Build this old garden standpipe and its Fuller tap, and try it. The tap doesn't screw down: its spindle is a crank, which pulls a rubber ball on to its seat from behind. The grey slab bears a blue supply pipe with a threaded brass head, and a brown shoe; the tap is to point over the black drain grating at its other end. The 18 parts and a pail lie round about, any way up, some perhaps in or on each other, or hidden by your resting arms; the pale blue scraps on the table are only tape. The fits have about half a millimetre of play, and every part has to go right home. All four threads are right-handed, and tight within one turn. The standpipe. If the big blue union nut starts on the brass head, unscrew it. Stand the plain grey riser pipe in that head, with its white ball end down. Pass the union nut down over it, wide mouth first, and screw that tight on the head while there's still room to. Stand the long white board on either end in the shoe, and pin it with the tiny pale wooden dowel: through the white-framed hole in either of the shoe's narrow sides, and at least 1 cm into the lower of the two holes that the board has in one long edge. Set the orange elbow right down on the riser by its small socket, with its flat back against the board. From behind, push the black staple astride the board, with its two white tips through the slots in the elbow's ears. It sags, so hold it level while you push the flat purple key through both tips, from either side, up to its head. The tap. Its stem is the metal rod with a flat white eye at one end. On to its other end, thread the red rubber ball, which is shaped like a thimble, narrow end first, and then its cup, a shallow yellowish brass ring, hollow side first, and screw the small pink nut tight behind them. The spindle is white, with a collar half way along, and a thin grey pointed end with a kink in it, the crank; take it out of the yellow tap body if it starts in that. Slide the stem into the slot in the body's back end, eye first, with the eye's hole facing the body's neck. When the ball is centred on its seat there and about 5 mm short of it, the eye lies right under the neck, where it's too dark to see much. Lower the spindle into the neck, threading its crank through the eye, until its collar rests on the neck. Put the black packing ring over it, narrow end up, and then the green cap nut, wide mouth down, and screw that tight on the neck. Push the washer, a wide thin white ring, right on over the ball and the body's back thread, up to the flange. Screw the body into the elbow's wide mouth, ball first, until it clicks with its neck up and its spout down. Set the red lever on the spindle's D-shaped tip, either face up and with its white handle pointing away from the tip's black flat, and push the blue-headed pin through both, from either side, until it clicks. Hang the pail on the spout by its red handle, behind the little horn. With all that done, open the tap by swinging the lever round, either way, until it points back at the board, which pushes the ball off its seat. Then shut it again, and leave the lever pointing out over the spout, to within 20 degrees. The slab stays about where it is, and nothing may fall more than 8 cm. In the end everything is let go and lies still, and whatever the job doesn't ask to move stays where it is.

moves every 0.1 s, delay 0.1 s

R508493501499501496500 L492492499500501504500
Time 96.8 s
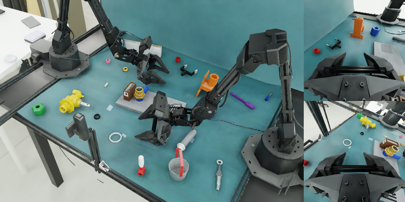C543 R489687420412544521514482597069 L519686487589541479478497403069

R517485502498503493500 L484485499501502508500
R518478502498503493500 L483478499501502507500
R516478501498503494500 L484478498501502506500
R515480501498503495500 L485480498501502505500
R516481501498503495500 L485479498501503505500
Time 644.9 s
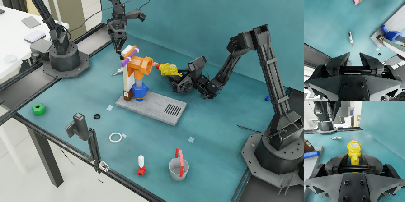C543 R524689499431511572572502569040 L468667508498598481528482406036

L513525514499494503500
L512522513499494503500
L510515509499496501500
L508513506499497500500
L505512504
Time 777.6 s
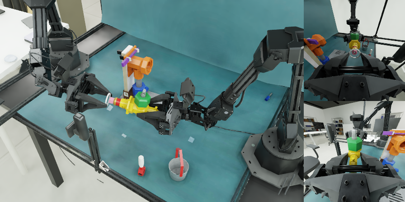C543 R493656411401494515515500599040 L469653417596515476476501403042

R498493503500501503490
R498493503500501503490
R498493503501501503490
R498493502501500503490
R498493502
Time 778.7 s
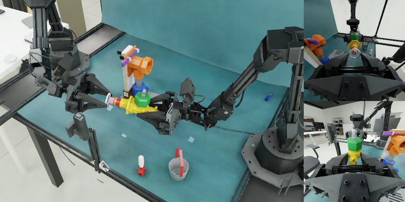C543 R493656411401494515515500599040 L469652416596515476476501403042

R498493502
R498493501
R498493501
R498493501
R498493501 L501500500
R498493501
R498493501
R498493501 L504500499
R498493501 L509501498
R498494501 L512501497
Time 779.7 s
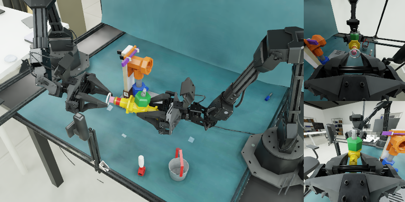C543 R493655412402493516516501599040 L470652416596515477476500403042

R498495501 L513503497
R498496501 L511505496
R498496501 L509507496
R498496501 L507507496
R498496501 L507507496
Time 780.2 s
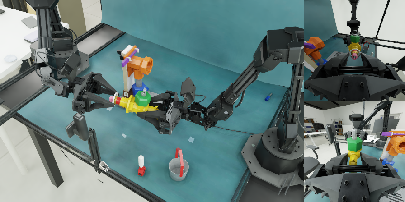C543 R493655412402493516516501599040 L475651416596514477477500403042

R498496501 L507507496
R498497501 L508507497
R499497501 L505506497
L502506497
L500506498
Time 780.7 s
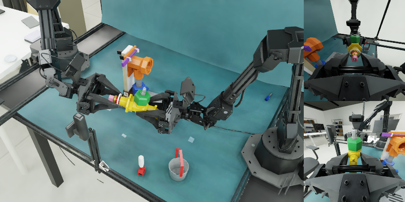C543 R493654412402492516516501599040 L478652415596514477477500403042

L499506498
L499505498
L499505498
L499506498
L499506498
L499505498
L499506498
L499503499
L499502499
hold
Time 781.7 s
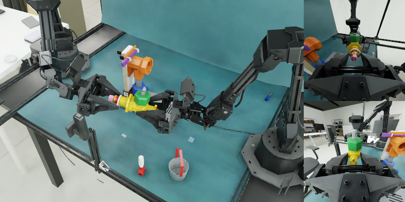C543 R493654412402492516516500599040 L478653414596515476476501403042

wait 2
L499498500500501502500
L499497502500501504500
L500496502500501504500
L500495503
L500496503
L500496503
L500495503
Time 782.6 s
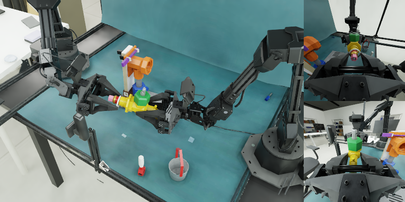C543 R493654412402492516516500599040 L477653414595518475475500403042

L500495503
L500495503
L500496503
L500496503
L500497503
L500498502
R500502498 L500499502
R500502498
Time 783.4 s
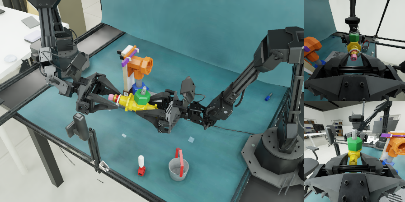C543 R493654412402491516516501599040 L477652415595519475475500403042

R500502498
R500502498
R500502498 L501497502
R500502499 L502495503
R500502499 L502497503
L502499501
hold
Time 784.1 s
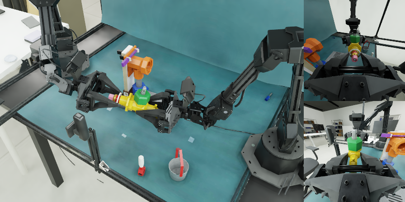C543 R493653412402491516516501599040 L478651415595518475475500403042

R500502499
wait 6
L503500499
L504501498
L506501497
L507502496
L505502496
L503503497
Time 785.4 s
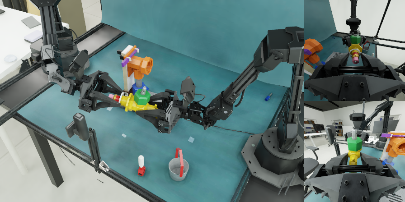C543 R493654412402491516516501599040 L480651415595519475475499403042

L502502497
L502503498
L501502497
L501502497
L501502497
L501502497
L501502497
L501502498
hold
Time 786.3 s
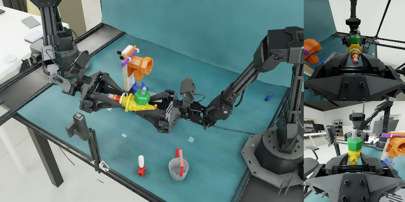C543 R493654412402491516516501599040 L480651415595519475475500403042

hold
hold
hold
L500501500501500502500
L500502500
hold
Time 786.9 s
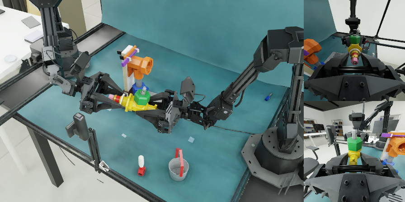C543 R493654412402491516516501599040 L480652415595520475475500403042

hold
L502501500
L504500499
L505501499
L506502499
L504501499
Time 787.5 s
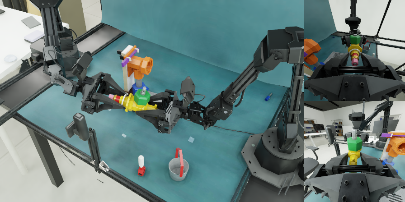C543 R493654412402491516516501599040 L482652414595520476475500403042

L502501499
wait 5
L500501499
hold
hold
L501500499
L503500499
L504501499
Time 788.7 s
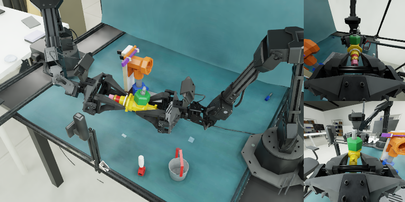C543 R493654412402491516516501599040 L483652414595520475475500403042

L506501499
L504502499
L502500499
hold
hold
